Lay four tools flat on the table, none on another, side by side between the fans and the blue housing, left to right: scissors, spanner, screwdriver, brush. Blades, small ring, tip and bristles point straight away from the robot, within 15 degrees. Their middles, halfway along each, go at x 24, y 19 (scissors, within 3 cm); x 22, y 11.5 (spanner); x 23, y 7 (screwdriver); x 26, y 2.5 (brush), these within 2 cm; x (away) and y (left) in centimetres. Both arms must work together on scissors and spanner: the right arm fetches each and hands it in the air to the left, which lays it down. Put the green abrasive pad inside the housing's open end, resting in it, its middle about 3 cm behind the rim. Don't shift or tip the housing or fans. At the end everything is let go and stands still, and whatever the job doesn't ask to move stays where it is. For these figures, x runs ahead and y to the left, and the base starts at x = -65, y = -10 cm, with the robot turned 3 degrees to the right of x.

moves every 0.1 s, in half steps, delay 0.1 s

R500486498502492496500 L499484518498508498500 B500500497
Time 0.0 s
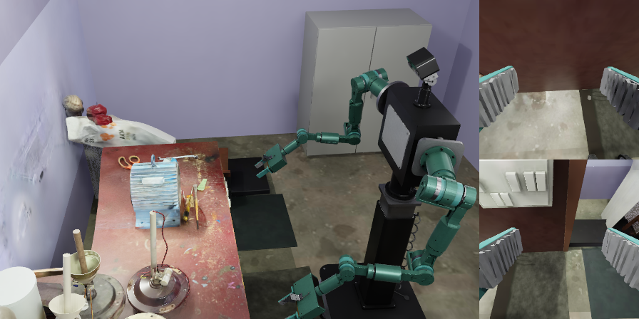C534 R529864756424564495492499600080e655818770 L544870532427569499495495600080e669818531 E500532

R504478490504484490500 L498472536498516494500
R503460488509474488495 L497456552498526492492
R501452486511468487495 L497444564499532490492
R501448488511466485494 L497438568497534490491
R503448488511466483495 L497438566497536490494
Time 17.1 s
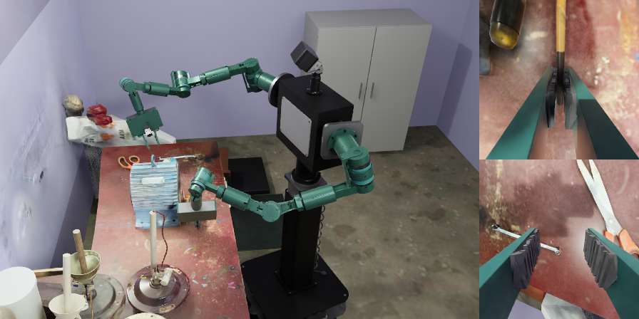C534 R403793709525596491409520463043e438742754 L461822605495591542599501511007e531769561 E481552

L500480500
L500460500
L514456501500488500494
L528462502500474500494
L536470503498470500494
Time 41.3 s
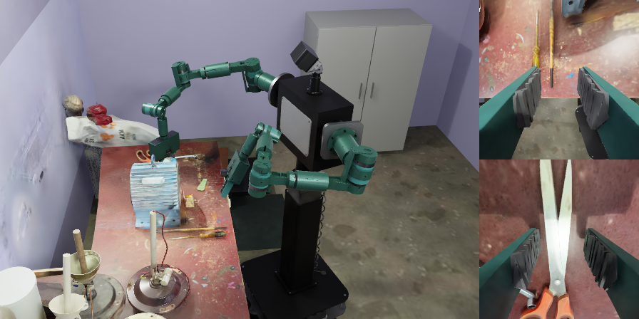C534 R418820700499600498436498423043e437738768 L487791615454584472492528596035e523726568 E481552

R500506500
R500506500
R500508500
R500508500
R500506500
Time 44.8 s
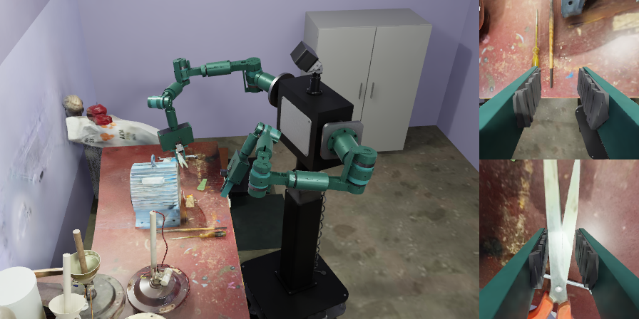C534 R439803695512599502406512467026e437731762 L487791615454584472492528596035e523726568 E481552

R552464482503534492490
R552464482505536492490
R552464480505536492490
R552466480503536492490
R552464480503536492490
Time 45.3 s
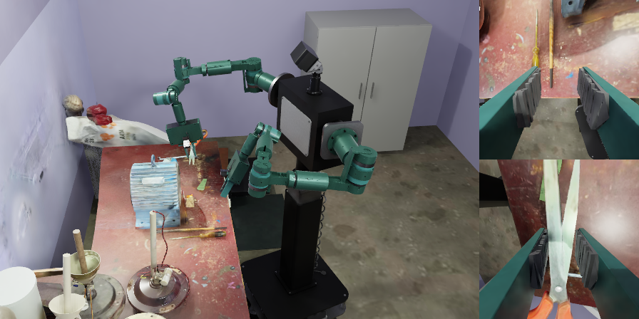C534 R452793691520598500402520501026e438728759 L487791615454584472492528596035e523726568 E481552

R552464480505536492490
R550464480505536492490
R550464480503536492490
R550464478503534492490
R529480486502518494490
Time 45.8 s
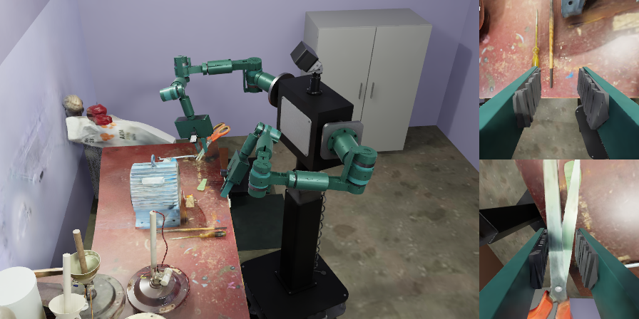C534 R466784685526596496410526535026e438725756 L487791615454584472492528596035e523726568 E481552

R508494497
hold
hold
hold
R499502490500504500490e500500496
R499506466498512500490e504502480
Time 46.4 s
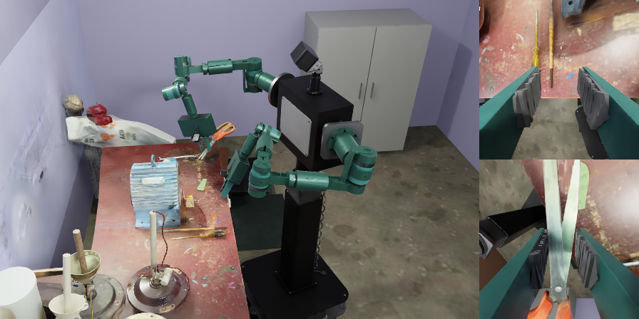C534 R467783684527596496411527537026e439725752 L487791615454584472492528596035e523726568 E481552

R499514436498522498490e509504459
R500520408500532496490e515504437
R502528386500540496490e523504418
R503534370500546498490e532506408
R504540362502552498490e543506399
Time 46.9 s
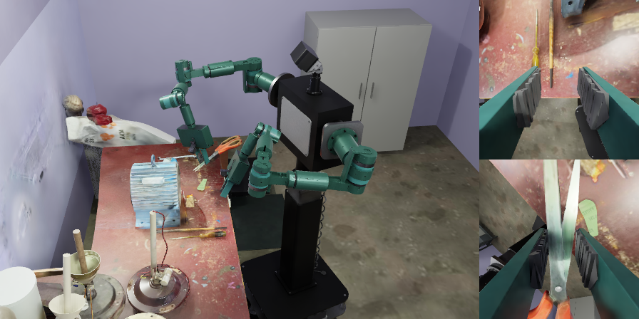C534 R466788659526595486428529563026e444725738 L487791615454584472492528596035e523726568 E481552

R506544360502552500490e551506396
R503544366500552502490e558508401
R505544374500552502490e564506407
R504542384498550504490e567504413
R505536398498546506490e569504423
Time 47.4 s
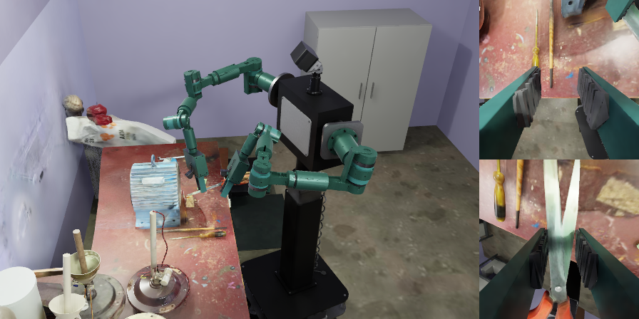C534 R466800625516596475468529590026e458727714 L487791615454584472492528596035e523726568 E481552

R503528418498540506490e563504437
R503522436496532506490e554502450
R502514452496524504490e541502465
R502506472498512502490e528502478
R503502490e513500491
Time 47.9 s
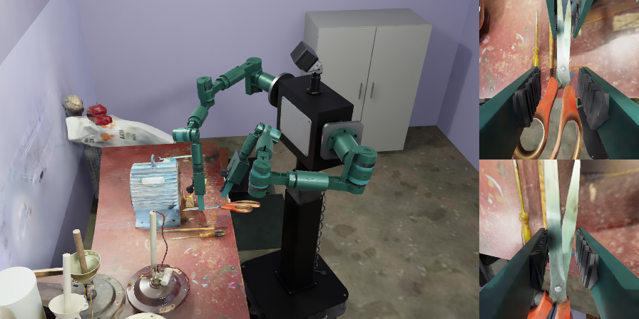C534 R465805610504595470491530595026e470728702 L487791615454584472492528596035e523726568 E481552

hold
hold
hold
hold
L484516497498500504500e500508502
L459548489495504514500e500522498
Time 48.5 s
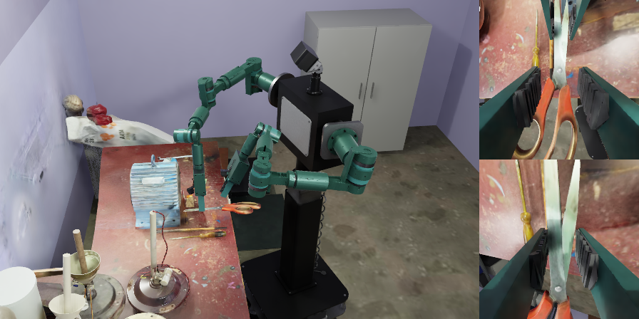C534 R466806610505595470491531595026e471728701 L486791615452583471491529595035e523727568 E481552

L457554486493506513500e500524496
L481528492496504506500e500512498
L496506500
hold
hold
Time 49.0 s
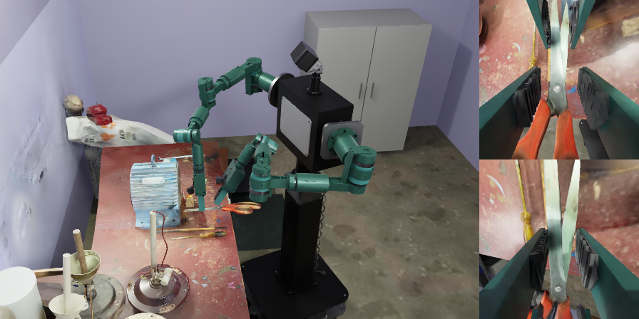C534 R466806610505595470491531595026e471728701 L481799613447579470492531595035e522730567 E481552

hold
L492508495
L487516491500504500500
L491512493
L494512496
L496512496
L496512496
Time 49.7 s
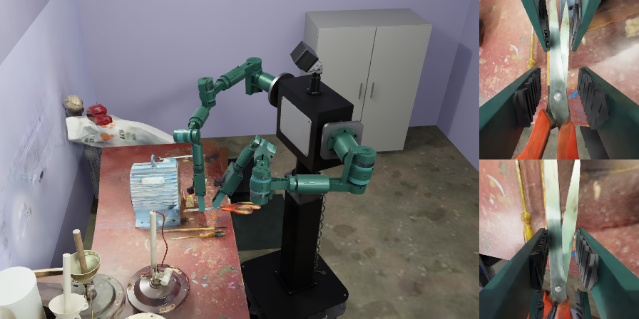C534 R466806610505595470491531595026e471728701 L478802611446579471494531595035e523732565 E481552

L496510496
L498506498
L500506498
L500510498
L500510496
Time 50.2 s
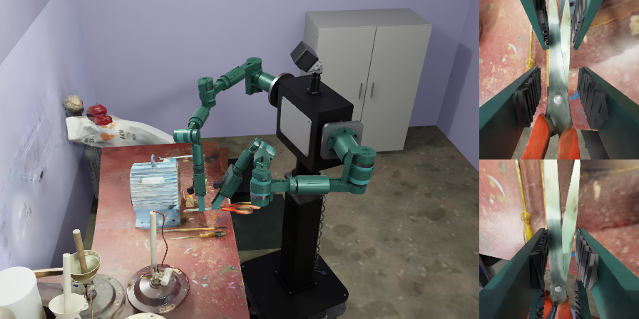C534 R466806610505595470491531595026e471728701 L478804611446579471494531595035e523733565 E481552

L500508498
L500504500500500498466
L500502500500500498466
L500500498500500500475
L500500500500500500478
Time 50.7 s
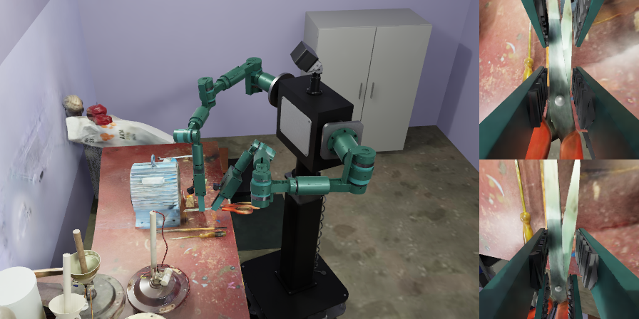C534 R466806610505595470491530595026e471728701 L478805610447579471494531595023e523734564 E481552

L500500500502500500478
L502500500502500500478
hold
hold
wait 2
R500500500500500500516
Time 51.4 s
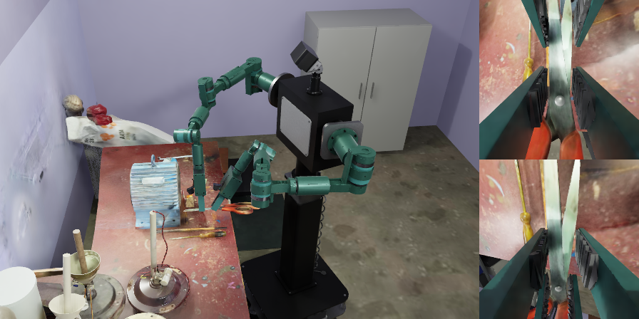C534 R466806610505595470492530595026e471728701 L478805610447579471495531595023e523734564 E481552

R500500498500500500516
R500500500500500500513
hold
hold
hold
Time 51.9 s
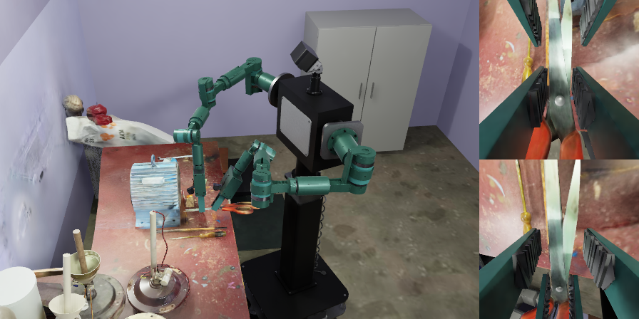C534 R466806609505595470491531595041e470727702 L478805610447580471494530595023e523734564 E481552

hold
R499480506
R497462510
R490448543500500500496
R486440575
R476440590500502502493
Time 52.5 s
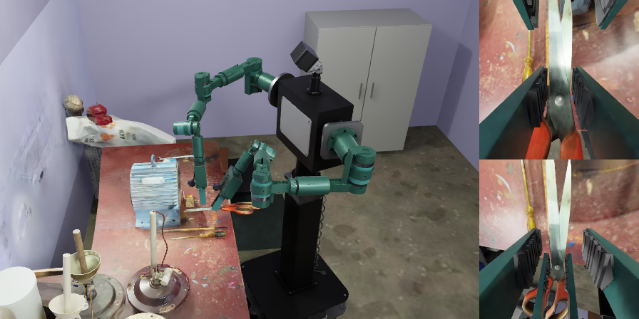C534 R466795617506595469491531595038e463722710 L478805610447580471494530595023e523734564 E481552

R476442590500502502494
R480442591500500500492
R478442590500500500494
R478444590
R478444590
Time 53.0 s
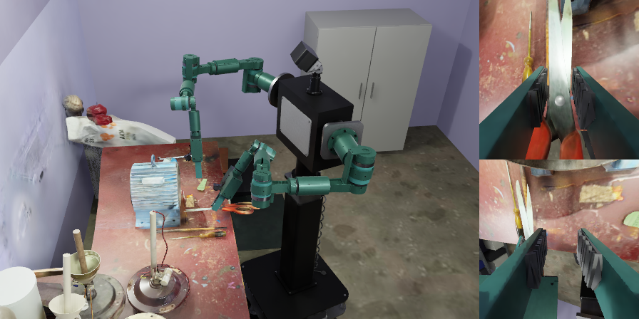C534 R461780641505595470491531595029e448711733 L478805610447580471494530595023e523734564 E481552

R480444591
R480444591
R478444590
R478444588500502502500
R488466551
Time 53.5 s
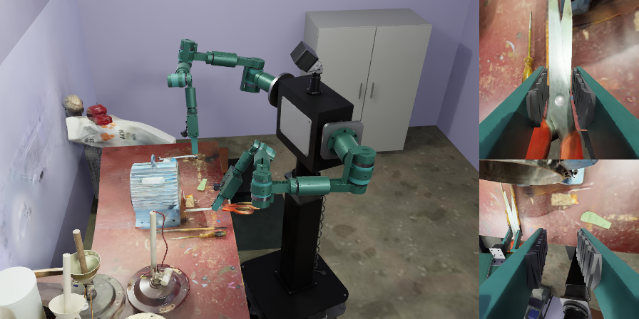C534 R456767665504595470491530595029e443703752 L478805610447580471494530595023e523734564 E481552

R495490516
hold
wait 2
L492504495504498498490e501508490
L469512481514498495490e508530454
L442522453527494494490e524558410
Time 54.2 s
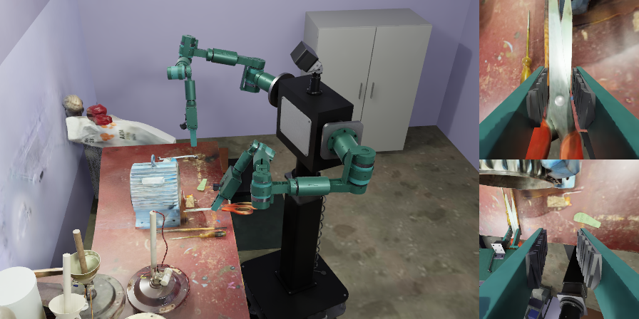C534 R456764667504595469492531595029e443701758 L475806610448582476495526597023e525738557 E481552

L421526409534490499490e542580377
L409530358534486503490e566588361
L415530310525482508490e584584362
L435528288513480511490e590572381
L462524306505484510490e582552408
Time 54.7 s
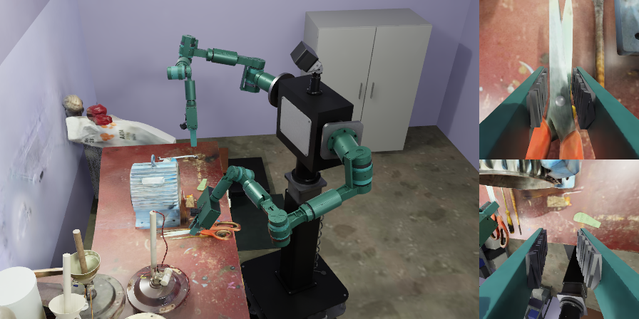C534 R456764667504595469492531595029e443701758 L454812571446584490484502599023e538755530 E481552

L485514370501490506490e557530445
L498506448e524512478
L501502492
hold
hold
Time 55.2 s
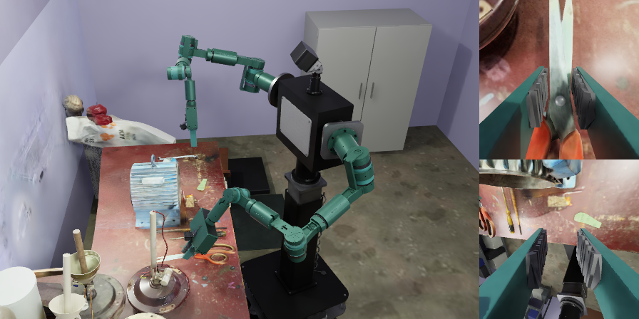C534 R456764667504595469491531595029e443701757 L453814554445582487479501598023e548761520 E481552

hold
L498512502
L496522504
L498528504
L500528502
L500522500
L500518500
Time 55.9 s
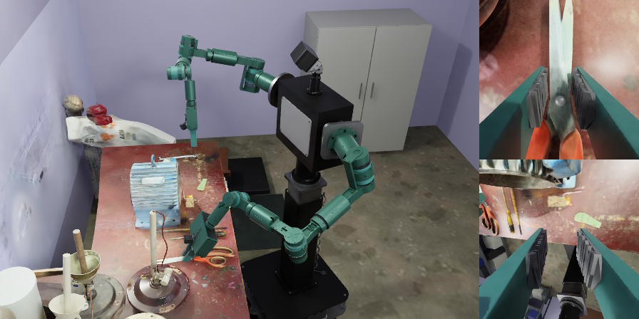C534 R456764667504595469491531595029e443701757 L452820555445582487479501598023e549763521 E481552

L500508500500500500514
L500502500500500500513
L500500500500500500510
hold
hold
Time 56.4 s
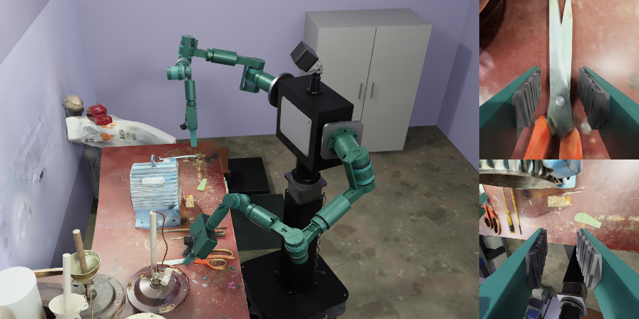C534 R456764667504595469491531595029e443701757 L452821555444582487479501598035e548763521 E481552

hold
L500482500
L500460500
L526442528494508497500
L551434557490516495500
L560434568489518493500
L562436570489518493500
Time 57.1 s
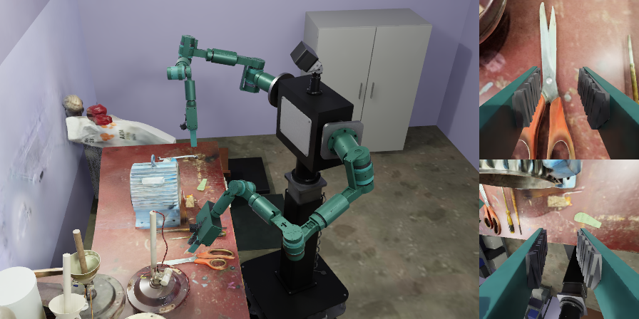C534 R456764667504595469491531595029e443701757 L461808564446583487487507599035e545757522 E481552

L564438572489520493495
L564438572489520493495
L564438574487518493500
L564440574487518493500
L564440574489520493500
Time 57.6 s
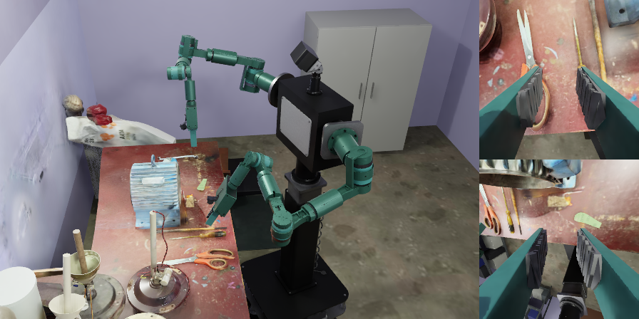C534 R456764667504595469491531595029e443701757 L478792583450586486505519598032e536747531 E481552

L564438574489520493500
L564438574489518493500
L564440576489518493500
L536466545492512497500
L509490513
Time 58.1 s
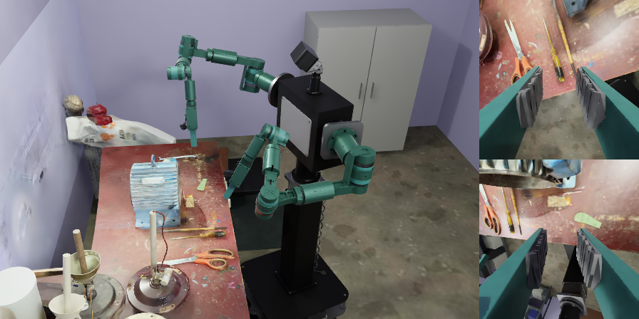C534 R456764667504595469491531595029e442702758 L493778601453587486522527594032e528736545 E481552

hold
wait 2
R480522518502500500500e493512513
R431582572510502503500e479548554
R385652647522504506500e471584602
R377698714530504505500e480600639
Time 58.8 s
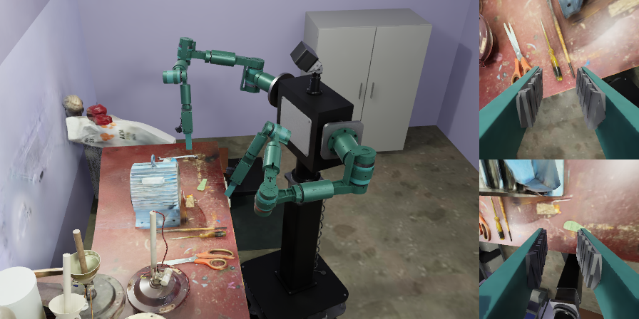C534 R442781681501597476491524597029e441709768 L493778600453587486522527594032e527735547 E481552

R403700750536504501500e498592652
R444664738534502501500e514568632
R477602663522500500500e518538588
R494540568510500499500e509514537
R501508512
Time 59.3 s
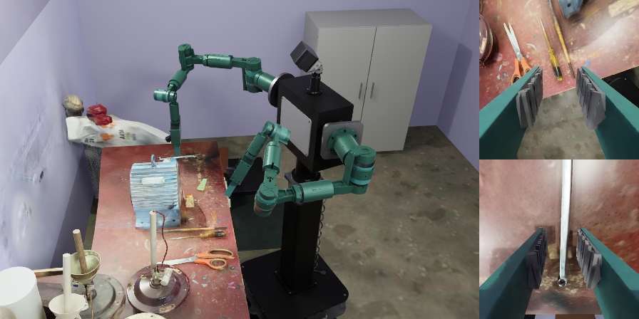C534 R429816729500600500492500600029e440725795 L493778601453587486522527594032e527735547 E481552

hold
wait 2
R504504496500502500500
R508512495500504500500
R506518497
R504520498
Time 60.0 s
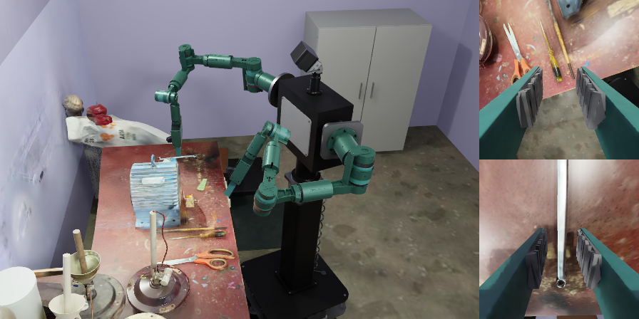C534 R430817728500600499494501600029e441726795 L493778601453587486522527594032e526735547 E481552

R502520498
R500520500
R500520500
R500518500
R500508500500500500472
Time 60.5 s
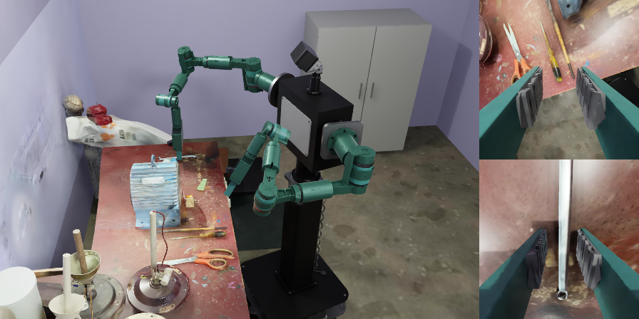C534 R430822727500600499494501600029e440728794 L493778601453587486522527594032e526735547 E481552

R500502500500502500472
R500502496498500500480
R500500498500500500490
R500500500500500500490
R500500498500500500490
R500480498
R500460500
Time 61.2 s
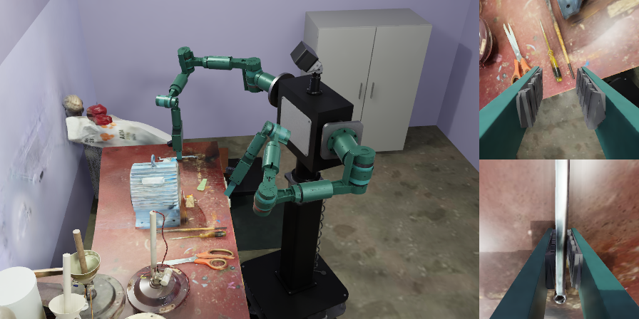C534 R430822728500600500494500600011e440728793 L493778601453587486522527594032e526735547 E481552

R521446470
R543436439
R553434422
R552438424500498500490
R555440422
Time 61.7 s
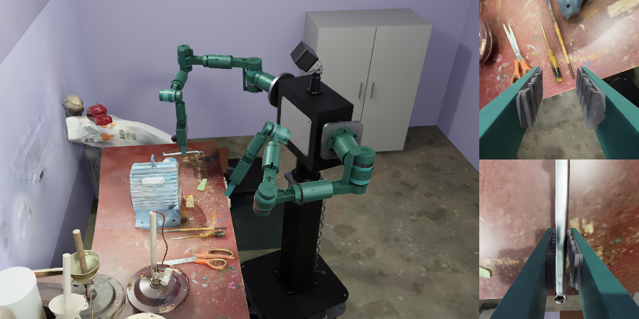C534 R440806715500600500495500600011e439722783 L493778601453587486522527594032e526735547 E481552

R557442420502498498490
R557442422
R557442422
R557442422
R557442422
